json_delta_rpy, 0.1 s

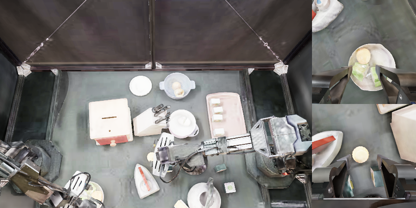R 27 -1 53, 18 27 -95, 96 -26 11, 48. L -119 236 81, -2 -35 -94, -88 45 -15, 42. Camera -169 1 1036, 38 -1 -92, -2 -100 1

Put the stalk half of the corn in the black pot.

{"right": {"position": {"x": 0.4, "y": 1.8, "z": -4.2}, "grip": 0.76}, "left": {"position": {"x": 0.1, "y": 0.2, "z": 0.6}, "rotation": {"roll": 0.1, "pitch": 0.2, "yaw": 0.2}, "grip": 0.68}}
